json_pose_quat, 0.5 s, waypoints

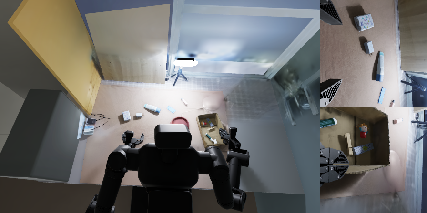R 348 -440 55, 75 16 -65, 20 -98 0, 4. L 275 234 101, 81 -9 -57, -12 -99 -1, 108. Camera -142 39 1366, 45 2 -89, 6 -100 1
{"right": {"position": [0.348, -0.440, 0.055], "rotation": [0.044, -0.903, -0.091, -0.418], "gripper": 0.004}, "left": {"position": [0.275, 0.234, 0.101], "rotation": [0.025, 0.885, -0.055, 0.462], "gripper": 0.108}}

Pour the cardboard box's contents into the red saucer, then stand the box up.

{"right": {"position": [0.349, -0.438, 0.073], "rotation": [0.044, -0.903, -0.091, -0.417], "gripper": 0.000}}
